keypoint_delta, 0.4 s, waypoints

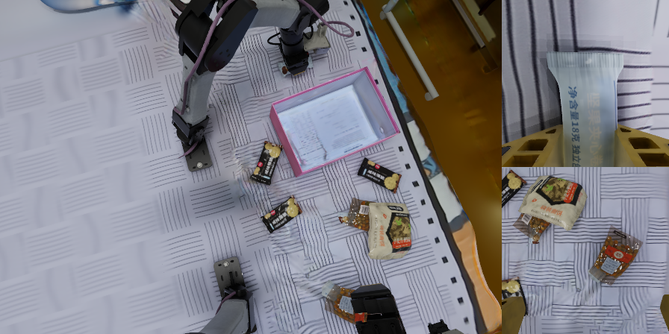R 228 503 -191, 45 89 13, 29 0 -96, 94. L 135 789 442, 21 98 -5, 29 -11 -95, 28. Camera 804, 0 99 16, 100 0 0

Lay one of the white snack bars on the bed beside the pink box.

L504500501501497496504500487
